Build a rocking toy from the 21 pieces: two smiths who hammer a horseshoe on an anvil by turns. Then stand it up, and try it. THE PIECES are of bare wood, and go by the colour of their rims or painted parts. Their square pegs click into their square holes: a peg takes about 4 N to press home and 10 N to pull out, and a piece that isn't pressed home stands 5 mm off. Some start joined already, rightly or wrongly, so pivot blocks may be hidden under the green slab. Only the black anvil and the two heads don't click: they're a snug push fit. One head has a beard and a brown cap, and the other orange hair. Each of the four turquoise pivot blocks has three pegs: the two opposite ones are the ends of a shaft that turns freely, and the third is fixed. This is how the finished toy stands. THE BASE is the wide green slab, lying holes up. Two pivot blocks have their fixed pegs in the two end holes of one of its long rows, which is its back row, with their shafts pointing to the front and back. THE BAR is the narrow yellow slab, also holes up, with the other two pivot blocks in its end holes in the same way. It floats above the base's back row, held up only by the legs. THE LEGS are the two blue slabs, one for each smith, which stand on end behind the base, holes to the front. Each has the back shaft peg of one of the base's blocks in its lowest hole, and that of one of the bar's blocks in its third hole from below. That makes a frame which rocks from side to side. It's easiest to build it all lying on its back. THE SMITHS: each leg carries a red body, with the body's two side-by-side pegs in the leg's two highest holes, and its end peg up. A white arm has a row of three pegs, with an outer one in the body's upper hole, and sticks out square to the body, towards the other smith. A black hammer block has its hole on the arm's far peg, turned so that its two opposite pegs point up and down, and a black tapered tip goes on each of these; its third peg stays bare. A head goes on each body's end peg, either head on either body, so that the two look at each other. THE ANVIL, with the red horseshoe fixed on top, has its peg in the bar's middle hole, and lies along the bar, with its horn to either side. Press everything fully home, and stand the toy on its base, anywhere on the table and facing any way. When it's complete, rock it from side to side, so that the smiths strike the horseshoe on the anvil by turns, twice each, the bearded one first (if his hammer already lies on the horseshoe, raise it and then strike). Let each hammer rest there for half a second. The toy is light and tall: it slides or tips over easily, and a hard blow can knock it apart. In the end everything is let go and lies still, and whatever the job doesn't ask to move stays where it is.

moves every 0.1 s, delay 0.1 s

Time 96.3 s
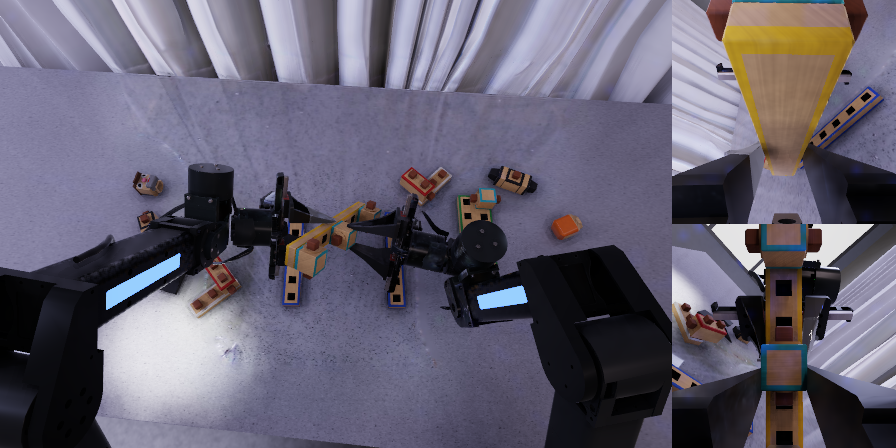C565 R496639306402496521516422561031 L492640310597524504484576437031

L500503501
L500502501
L500502501
hold
R501499498 L495504506500497502490
R503498498501499500490 L490507511501494504490
R504498497502498500490 L486509516501492506490
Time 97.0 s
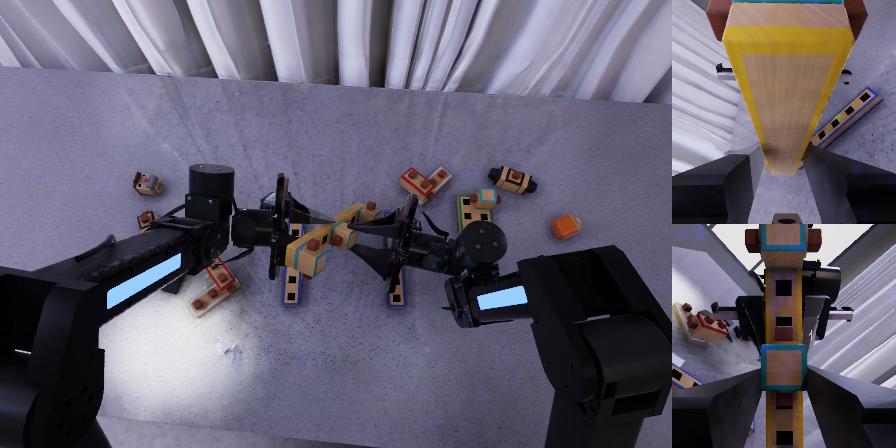C565 R496639306402497521516423562031 L492640310597524503484576437031

R504497496502497500490 L482511520502489508490
R504497495502497500490 L482512520502489508490
R505496494503496500490 L479514523502487510490
R506496494503496500490 L476515525503486511490
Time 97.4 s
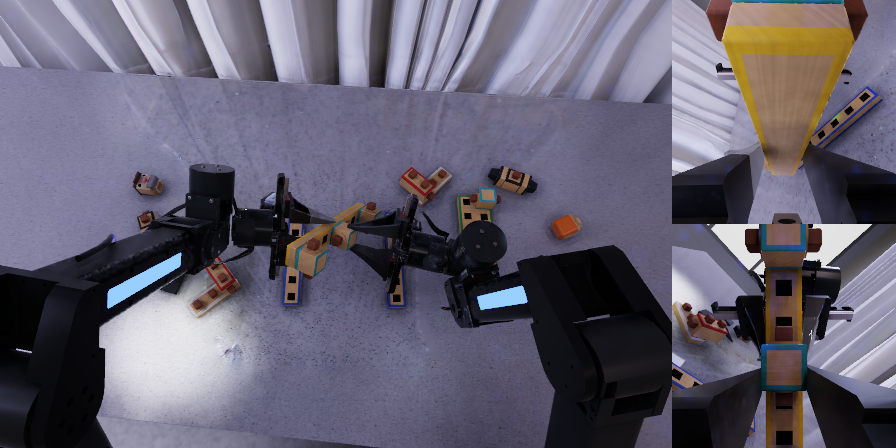C565 R496639306402497521516423562031 L492640310597524503484576437031

R506496493503495500490 L475517527503485511490
R506496493503495500490 L473517528503484512490
R507495492503495500490 L471518530503483512490
R507495491504494500490 L470519531502482513490
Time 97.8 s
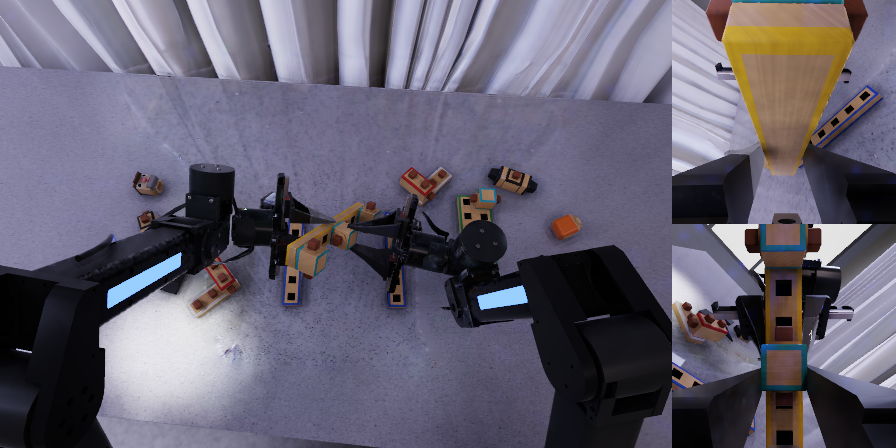C565 R497639306402497521516423562031 L492641310597524504483576437031

R507495491504494500490 L469519531502482513490
R502495493503495500490 L480511519502489508490
R502498500 L499498501
R502498502 L501496499
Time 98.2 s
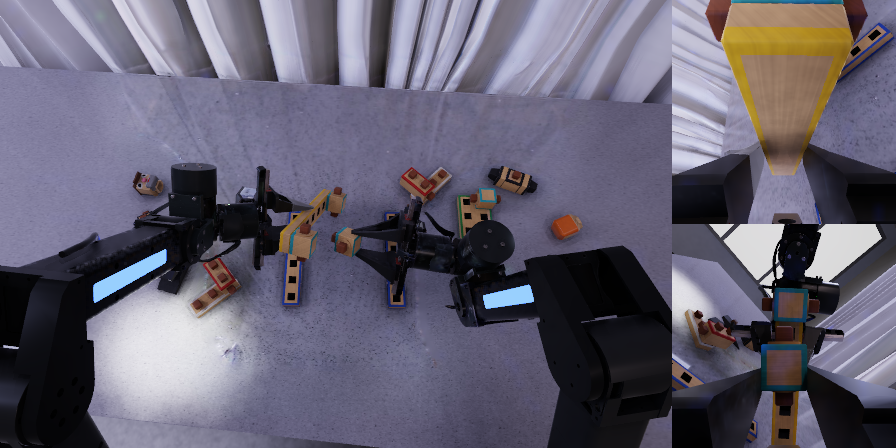C565 R498638303401496514512421560031 L483647319590538522484575436031

R502498503 L500495500
R502499503 L500495500
R502500502 L500495500
L500495499
